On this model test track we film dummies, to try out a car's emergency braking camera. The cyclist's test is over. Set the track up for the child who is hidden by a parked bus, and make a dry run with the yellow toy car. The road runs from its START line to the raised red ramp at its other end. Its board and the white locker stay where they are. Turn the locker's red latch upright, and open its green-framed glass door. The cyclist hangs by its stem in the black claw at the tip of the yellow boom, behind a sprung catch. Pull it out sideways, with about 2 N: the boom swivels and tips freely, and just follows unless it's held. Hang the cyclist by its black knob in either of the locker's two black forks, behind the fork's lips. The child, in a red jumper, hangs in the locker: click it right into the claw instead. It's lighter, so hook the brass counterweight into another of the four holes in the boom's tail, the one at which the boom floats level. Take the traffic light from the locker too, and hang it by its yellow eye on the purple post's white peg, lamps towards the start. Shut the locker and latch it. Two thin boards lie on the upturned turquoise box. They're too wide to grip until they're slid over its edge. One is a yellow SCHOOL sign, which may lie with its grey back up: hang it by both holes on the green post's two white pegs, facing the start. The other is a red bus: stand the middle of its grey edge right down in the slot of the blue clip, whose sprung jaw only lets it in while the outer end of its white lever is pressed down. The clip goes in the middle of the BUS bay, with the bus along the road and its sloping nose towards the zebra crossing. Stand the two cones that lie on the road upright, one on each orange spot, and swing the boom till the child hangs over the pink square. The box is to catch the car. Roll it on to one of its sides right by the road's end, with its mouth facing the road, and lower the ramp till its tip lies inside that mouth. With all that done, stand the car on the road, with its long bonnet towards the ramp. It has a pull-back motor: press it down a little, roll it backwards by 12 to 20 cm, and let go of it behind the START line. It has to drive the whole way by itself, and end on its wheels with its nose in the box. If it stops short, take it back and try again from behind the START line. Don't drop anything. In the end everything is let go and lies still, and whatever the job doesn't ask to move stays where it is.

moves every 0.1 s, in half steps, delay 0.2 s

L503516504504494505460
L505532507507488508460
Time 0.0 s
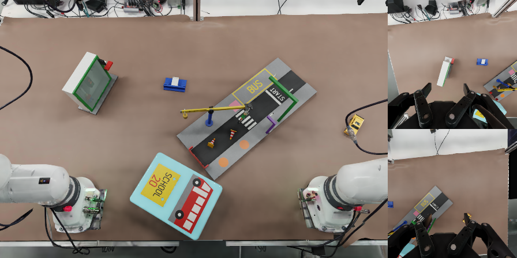C570 R649649414502600502600499493085e637592293 L396645409494600499599506491084e376593296

L508552511512480516460
L508566511515474519460
L509570509517472523460
L505570507519472524460
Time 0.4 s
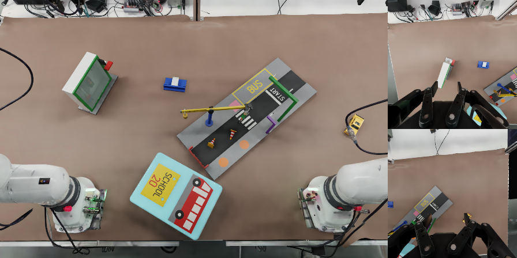C570 R649649414502600502600499493085e637592293 L397651411490599502599510499044e377593296

L502566505519472524466
L500562504519472524481
L500558504518472521495
L501556507518474521500
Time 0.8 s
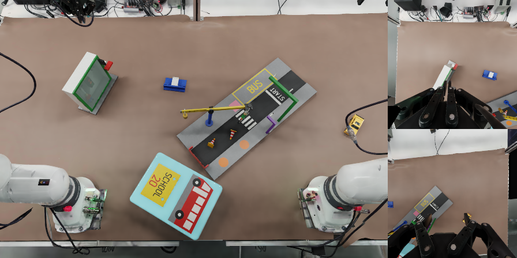C570 R649649414502600502600499493085e637592293 L399662413479597507597520515000e378593295

L501556510518474521500
L504558514518476521500
L507560517518476521500
L506562519516476520500
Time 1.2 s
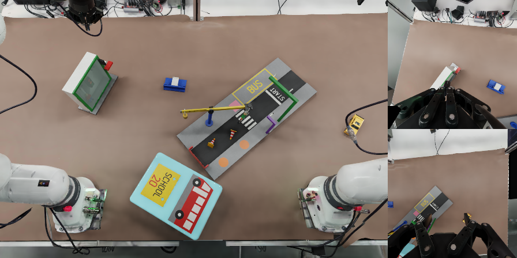C570 R649649414502600502600499493085e637592293 L400671413468594510591528530000e379593296

L507560520517476518500
L507560520517476518500
L506560522519476519500
L507560520519474519500
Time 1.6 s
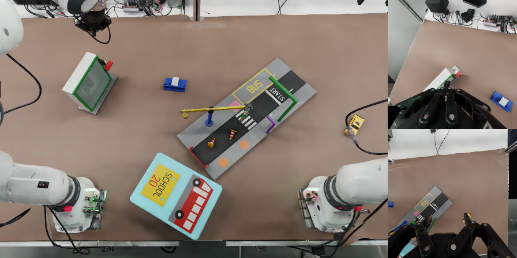C570 R649649414502600502600499493085e637592293 L401681415458590512584534543000e381595301

L509560521519476519500
L509558521519476519500
L507556520516476520500
L506552522516474520500
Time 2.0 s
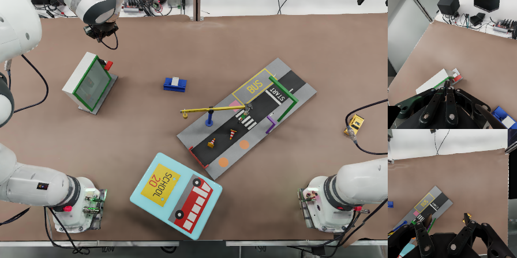C570 R649649414502600502600499493085e637592293 L402691417448585513574537556000e384598307

L505550523515474522500
L505548528515474522500
L506550531517472523500
L508552532517472523500
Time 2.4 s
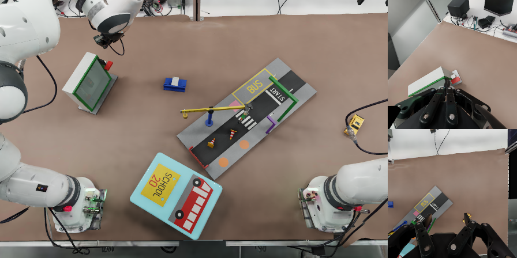C570 R649649414502600502600499493085e637592293 L404701418440579511563538568000e387603314

L508554532517472523500
L510554533517472523500
L507536529515480519500
L505530528514482517500
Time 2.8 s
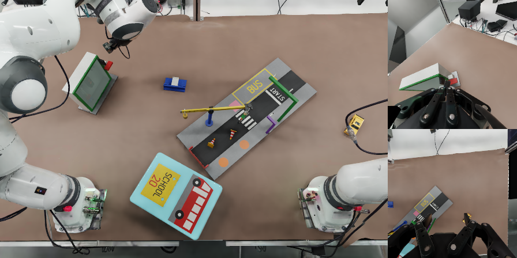C570 R649649414502600502600499493085e637592293 L405711419431572508549538578000e392610322

L504520527512484516500
L501514523512484516500
L501510523510486515500
L502506522509490512500
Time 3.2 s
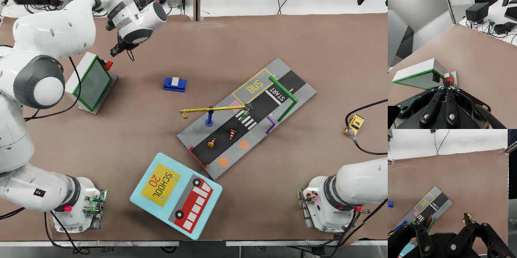C570 R649649414502600502600499493085e637592293 L406718421427568505540537584000e397617328

L501504519508492511500
L501502519508492511500
L500502516509492512500
L500504516509492512500
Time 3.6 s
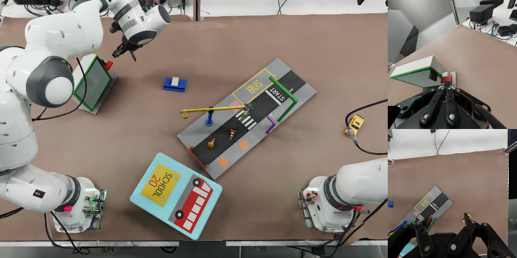C570 R649649414502600502600499493085e637592293 L406721422425566503535537586000e399621330

L500504516508492511500
L500500516506494510500
L500494516505496507500
L499490515505498507500
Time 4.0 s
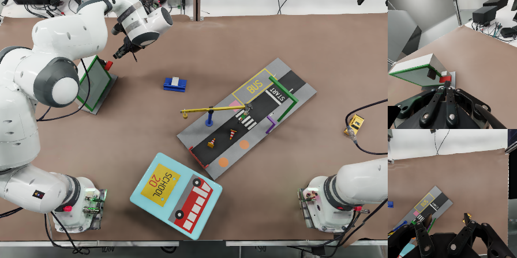C570 R649649414502600502600499493085e637592293 L407723422423564501531536588000e401624332

L498486512505498507500
L496486511505498507500
L497486510505500507500
L500490509504500505500
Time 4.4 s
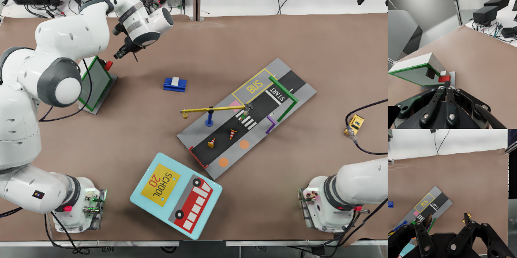C570 R649649414502600502600499493085e637592293 L407723423423563501530536588000e401625332

L502496505
hold
hold
hold
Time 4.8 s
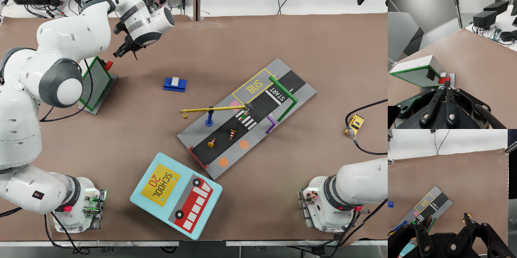C570 R649649414502600502600499493085e637592293 L407722424421562502529534589000e402626332

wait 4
L484512500
L467524502
L451536503500498500500
L442548502
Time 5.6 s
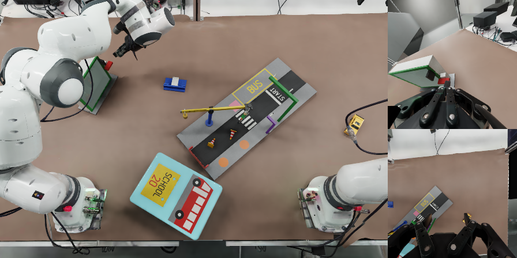C570 R649649414502600502600499493085e637592293 L405722424421561502529535589000e402626333

L450552500
L461550497
L478542495
L491536495
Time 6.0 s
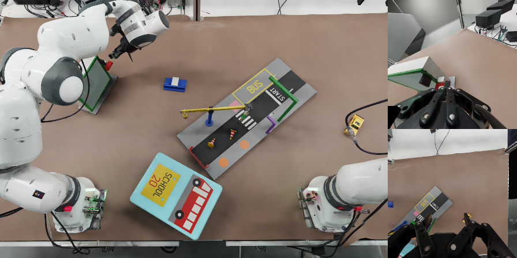C570 R649649414502600502600499493085e637592293 L398728425420560500527535590000e400628335

L497534494
L498532492
L495532488
L493530483
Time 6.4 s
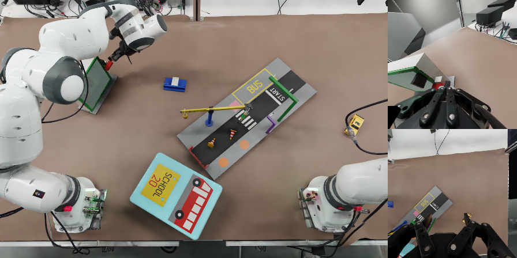C570 R649649414502600502600499493085e637592293 L397732426420560500527535590000e400629336

L492528482
L490524476
L488520475
L488518475
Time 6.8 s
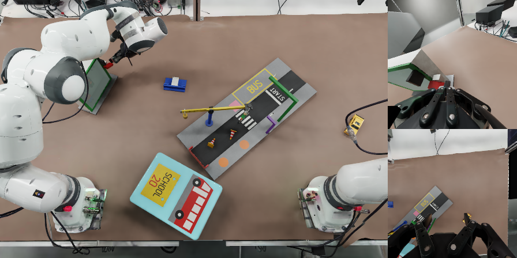C570 R649649414502600502600499493085e637592293 L397735425420560501527535590000e400630336

L489514478
L491508484
L492506486
L493504487
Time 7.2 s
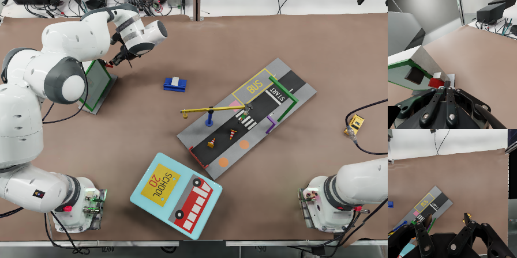C570 R649649414502600502600499493085e637592293 L397737423420560500527535590000e400630336

L493504487
L493504487
L492500486
L491498488
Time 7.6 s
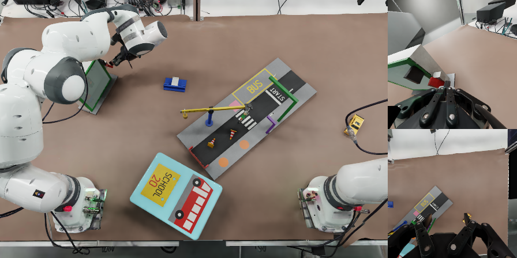C570 R649649414502600502600499493085e637592293 L397737423420561501527535590000e400629336

L492496489
L496496491
L498498495
L500500496
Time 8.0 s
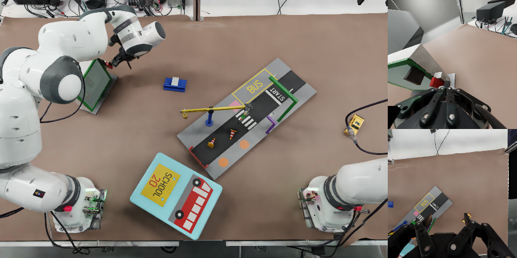C570 R649649414502600502600499493085e637592293 L396737422421562502529534590000e399627335

hold
hold
hold
hold
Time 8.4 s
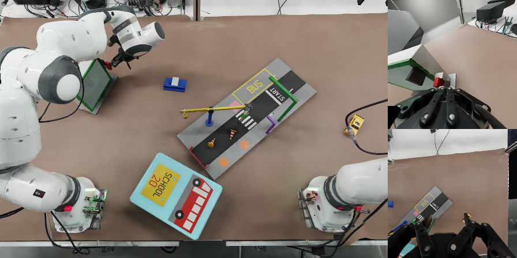C570 R649649414502600502600499493085e637592293 L395737422421562502529534589000e399627335

L515494506
L526488512
L532484517
L528484520
L537476520
L546472520
L542478518
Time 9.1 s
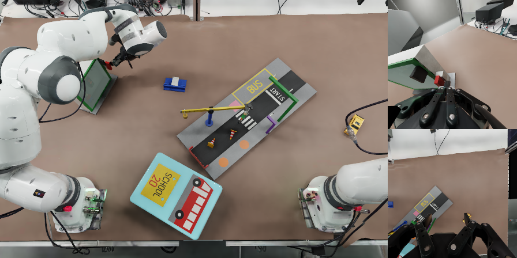C570 R649649414502600502600499493085e637592293 L398735422421562502529533590000e399626334

L534488514
L523500512494498499500
L515506510494496499500
L512508511494496499500
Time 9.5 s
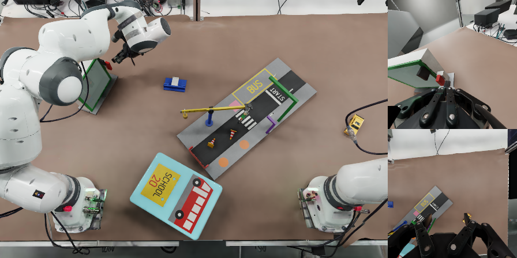C570 R649649414502600502600499493085e637592293 L402731423421561504529532590000e401627334

L512510511494496499500
L515510510495496497500
L514504512
L513496514
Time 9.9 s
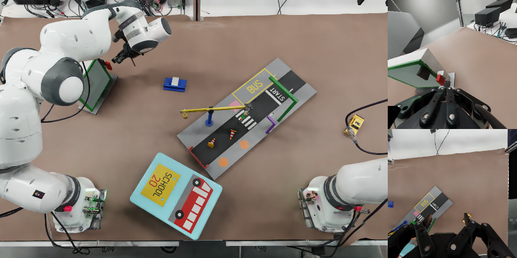C570 R649649414502600502600499493085e637592293 L402732423421561501528535589000e401628335

L507488513
L502486508
L499490502
L498494499
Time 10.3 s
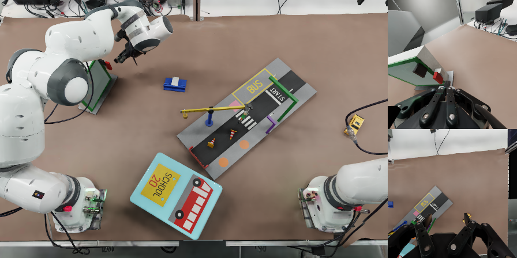C570 R649649414502600502600499493085e637592293 L404732425421562500527535590000e402631336

L496498495
L496498495
L497498496
L497498496
L498498495
L498498495
L498498495
L498498495
L498498495
L497498496
hold
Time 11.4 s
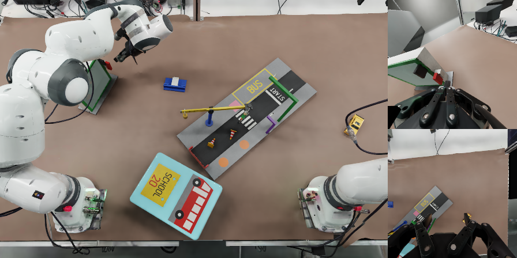C570 R649649414502600502600499493085e637592293 L404732425421562500527535590000e402631336

hold
hold
hold
hold
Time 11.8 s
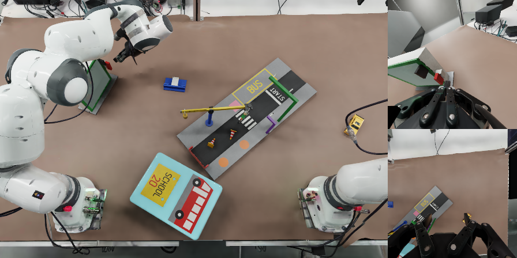C570 R649649414502600502600499493085e637592293 L403732424421561500527535590000e402630335

L501504503
L501504503
L517490502500500500536
L532476504500500500536
L546462503500500500536
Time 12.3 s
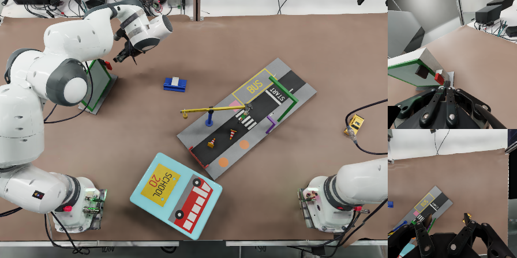C570 R649649414502600502600499493085e637592293 L403731424421561500527535590000e403630335

L555452503500500500524
L554450502499500502511
L548454503
L532470504
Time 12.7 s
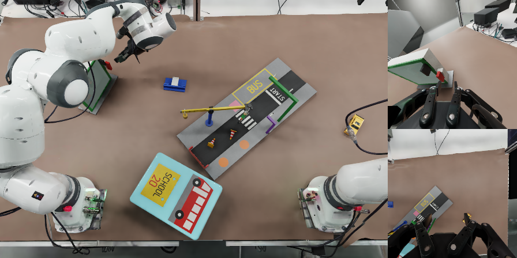C570 R649649414502600502600499493085e637592293 L410726424421562502528533590036e404629334

L519486503
L509496505
L504500505496496500500
L503500504496496500500
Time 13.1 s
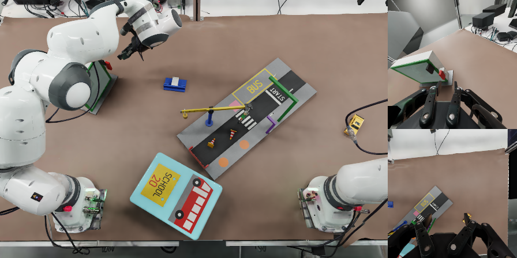C570 R649649414502600502600499493085e637592293 L413723424421561503529533590036e406629333

L503500504496498500500
L503502506
L505504507
L505508507
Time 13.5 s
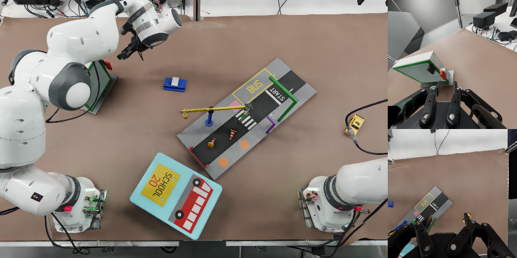C570 R649649414502600502600499493085e637592293 L413722423421561502528534590036e406629333

L504508505
L503506504
hold
hold
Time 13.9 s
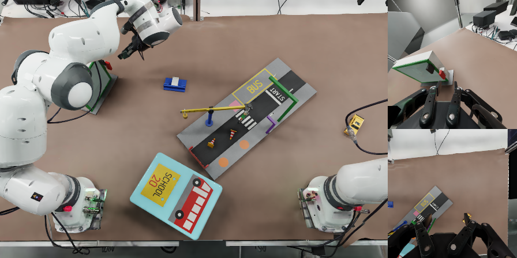C570 R649649414502600502600499493085e637592293 L414723424421562501528535590036e406631334

L500494500
L498494499
L498496499
L498496499
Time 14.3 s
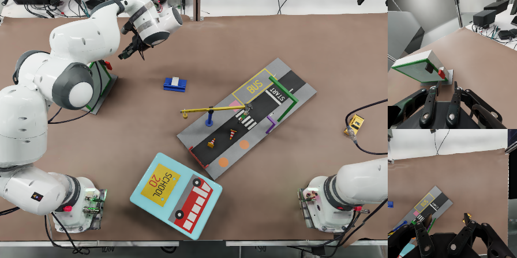C570 R649649414502600502600499493085e637592293 L414723425421562501528535590036e407631334

L497496496e502496496
L497492494497500501500e504490493
L493486487496502500500e507482483
L488478480492502498500e513470473
L484466475491502495500e516454458
L479454472493502492500e516438445
L473444470494502485500e512424432
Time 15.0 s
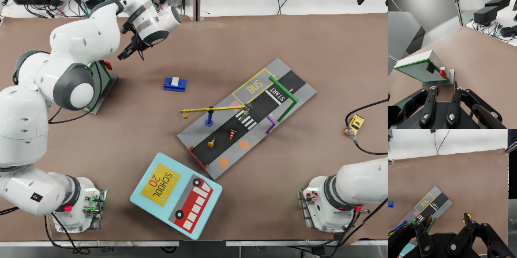C570 R649649414502600502600499493085e637592293 L413722423422563497528539588036e408629332

L465436463495500479500e505412421
L460430460498498474500e495404413
L455426457500496466500e484398407
L455426457501496460500e473398403
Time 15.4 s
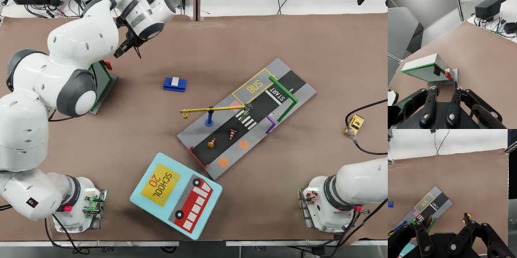C570 R649649414502600502600499493085e637592293 L411714420428569493531540586036e410622325

L456428456503494452500e462400402
L458432456507492445500e451404403
L462440457507490440500e441410404
L466450459509490437500e431416410
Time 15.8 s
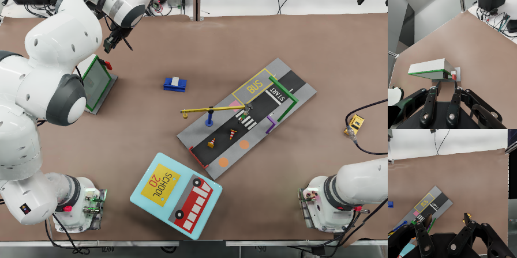C570 R649649414502600502600499493085e637592293 L405701417445583491536533587036e407611314

L468460462512490436500e424426418
L473470467514488437500e419434426
L478482470512488440500e419444435
L484490471511490447500e421454448
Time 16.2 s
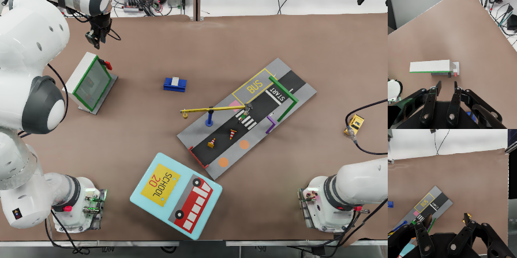C570 R649649414502600502600499493085e637592293 L400692415472596493539517591036e400601304

L490498476510490453500e427462458
L494502481508492461500e437470466
L501506485507494470500e448478474
L504506489506496481500e460484481
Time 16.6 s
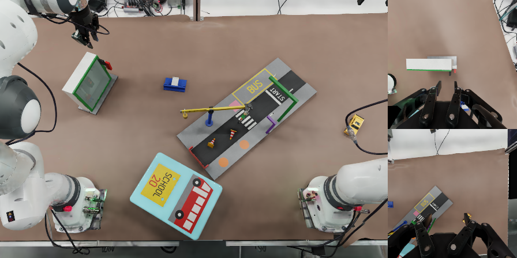C570 R649649414502600502600499493085e637592293 L396689412495600496537505593036e393596298

L507506490505496487500
L510506494503498490500
L509506496503498490500
L504506497504498493500
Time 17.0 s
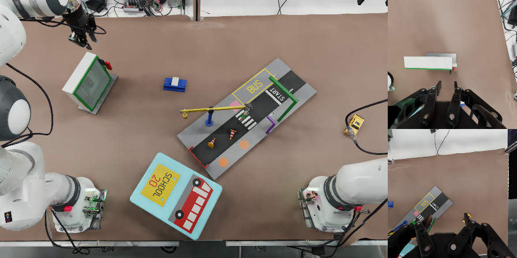C570 R649649414502600502600499493085e637592293 L396690411500600497536503593036e390595296

L500504496504498493500
L500502496501498494500
L502498496
hold
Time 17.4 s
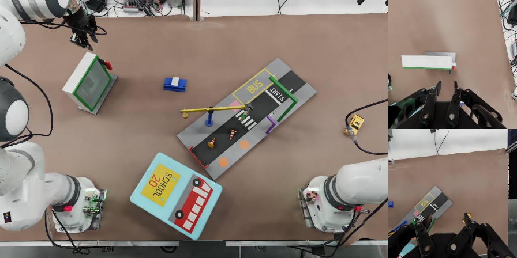C570 R649649414502600502600499493085e637592293 L396691411502600499536501593036e389595296

hold
hold
hold
hold
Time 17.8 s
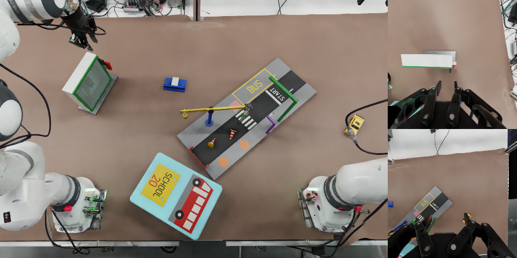C570 R649649414502600502600499493085e637592293 L396690411504600498535500594036e388594295

L501522503
L501544503
L496562503
L489570503
L483568507501500507500
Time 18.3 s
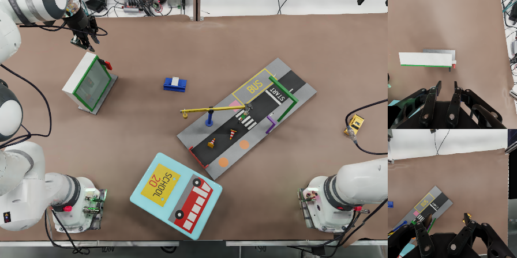C570 R649649414502600502600499493085e637592293 L399693410507600499535499594036e388594295

L479560509500502509500
L480546512500502509500
L480540512500502509500
L480536512500502509500
